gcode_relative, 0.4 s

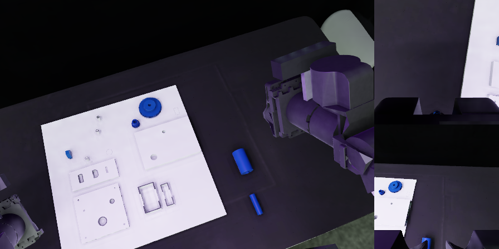R 340 -248 230, 76 1 -65, 1 -100 -1, 28. L 364 298 48, 50 7 -87, 13 -99 0, 9. Camera 157 10 761, 39 -16 -91, -40 -92 -1

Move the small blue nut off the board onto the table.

T2 G91 G1 X-4.7 Y7.6 Z-26.2 A0.3 B-0.1 C1.7 S0.0
